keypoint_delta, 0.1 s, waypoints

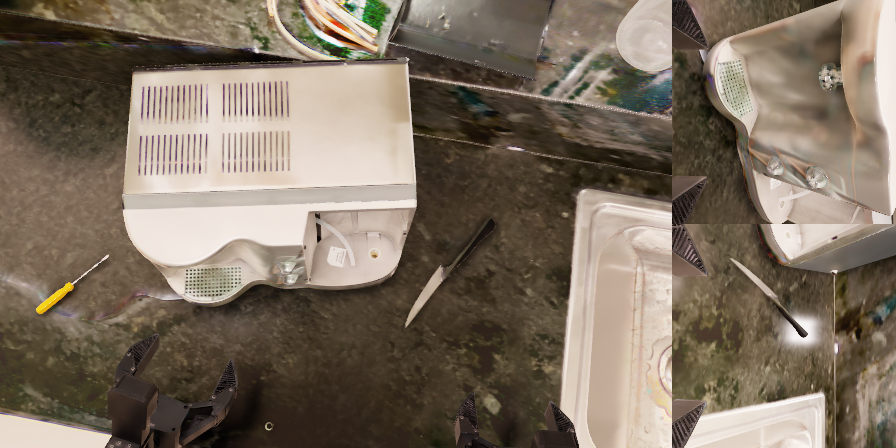R 236 1024 71, 6 64 77, 99 4 -11, 101. L -189 1013 140, 27 56 78, 95 -2 -32, 103. Camera 1138, 0 96 30, 100 0 0

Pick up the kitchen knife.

R471500621573529480482530451
